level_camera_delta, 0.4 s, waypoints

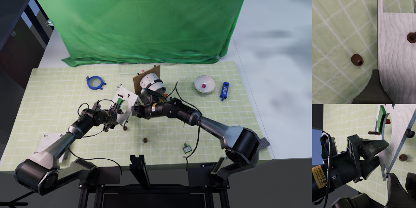R -85 727 361, -68 69 22, 73 68 11, 17. L -184 816 383, 29 87 40, 43 -49 76, 50. Camera 934, 0 87 49, 100 0 0

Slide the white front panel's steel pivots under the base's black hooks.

R500500500500500500501 L515489498505503494487
